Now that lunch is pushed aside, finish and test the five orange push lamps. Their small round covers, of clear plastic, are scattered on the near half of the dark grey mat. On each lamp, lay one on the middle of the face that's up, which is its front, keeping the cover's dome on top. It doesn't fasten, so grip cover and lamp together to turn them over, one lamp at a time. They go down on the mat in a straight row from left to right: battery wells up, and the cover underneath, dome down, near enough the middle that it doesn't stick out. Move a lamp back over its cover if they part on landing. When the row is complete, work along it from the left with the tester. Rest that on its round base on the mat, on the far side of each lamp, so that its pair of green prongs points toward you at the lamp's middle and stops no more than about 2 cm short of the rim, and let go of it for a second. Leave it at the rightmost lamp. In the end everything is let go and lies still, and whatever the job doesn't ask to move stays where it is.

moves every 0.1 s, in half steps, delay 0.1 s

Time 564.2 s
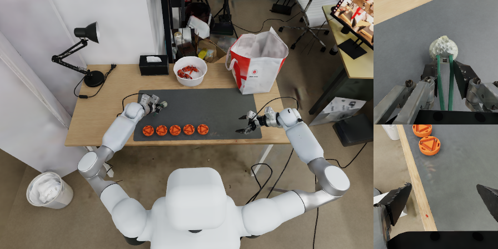C560 R569787417430567525533500594088e639725310 L456806463533571562588500453024e393747334

L461496483500466500490
L463498484501466498490
L465498485501466498490
L482496491501480498490e491484496
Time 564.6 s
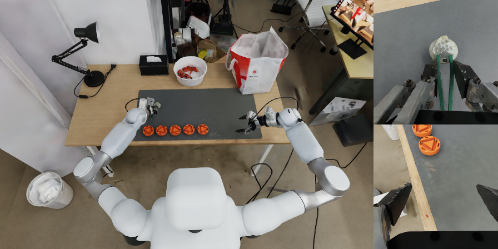C560 R569787417430567525533500594088e639725310 L446806460515571569598501478024e390748330

L489498495501484498490e490472502
L472500497502480501490
L478504496503482499490
L484506496501486498490
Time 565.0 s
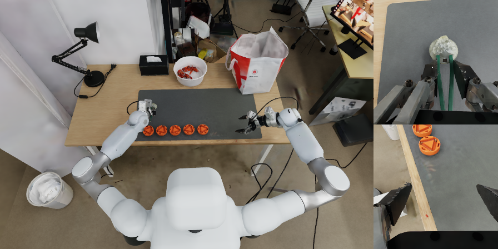C560 R569787417430567525533500594088e639725310 L443807459507571570599501489024e389747329

L490506497501490498490e497478505
L493504501501492498490e496472509
L488504501501492503490
L488504501500492500490
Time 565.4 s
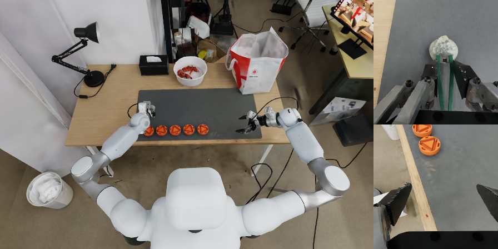C560 R569787417430567525533500594088e639725310 L440809458502571571600500497024e388745329

L494506499501492498490
Le502490505
L505498503e501488507
L504492504
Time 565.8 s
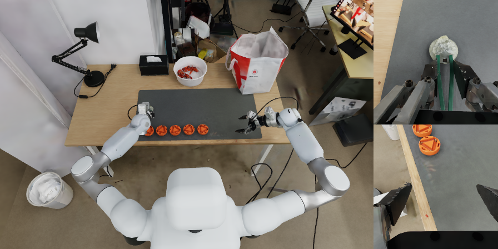C560 R569787417430567525533500594088e639725310 L438811457499571571600500501024e388745330

L504494504
L504496504
L503496504
L503496504
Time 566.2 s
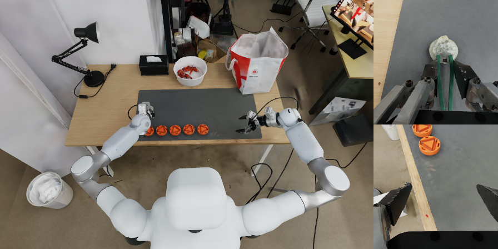C560 R569787417430567525533500594088e639725310 L439810458499571571600500501024e388744330

L501498503
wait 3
L502508501
L502514501
L500518500
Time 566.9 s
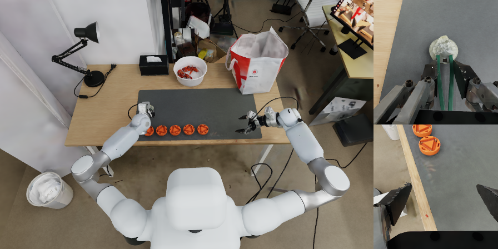C560 R569787417430567525533500594088e639725310 L439810458499570571600500501024e389744330

L499518497
L498518499e500490504
L499520497e501488507
L496510498
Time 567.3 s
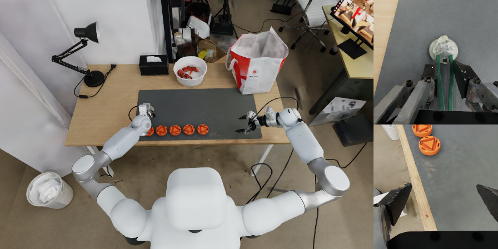C560 R569787417430567525533500594088e639725310 L439814458500570571600499501024e389744331

L498506499
L499506502
L500506500500500500527
L498504499499500502527
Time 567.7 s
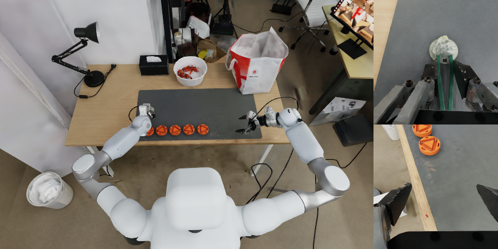C560 R569787417430567525533500594088e639725310 L439815458499570571600500501026e389743331

L499504497499500502521
L499504497499500502506
hold
hold
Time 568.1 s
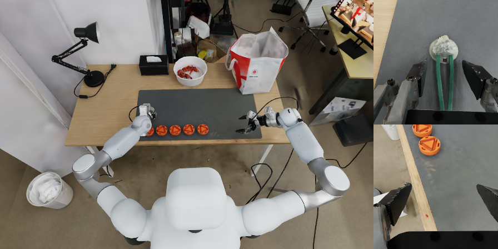C560 R569787417430567525533500594088e639725310 L439815458499570571600500501049e389743331

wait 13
L500500500500500500467
L500500500500500500467
L500500500500500500476
L500500500500500500492
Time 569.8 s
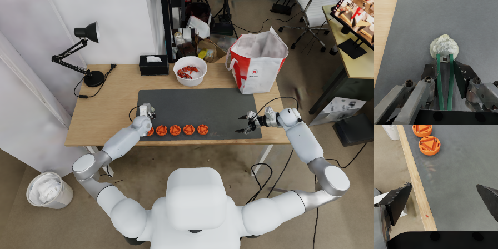C560 R569787417430567525533500594088e639725310 L439815458499571571600500501024e389743331

L500500500501500498493
L500500500501500498493
L511484501
L520470501
L547468503
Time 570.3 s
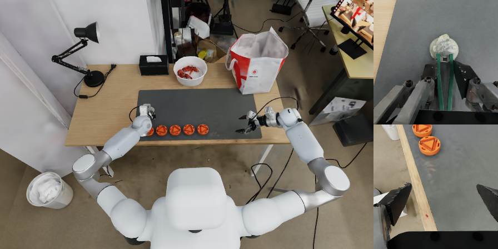C560 R569787417430567525533500594088e639725310 L440814457499571571600500501024e390743332

L567478504
L562490502
L546494503
L537498503
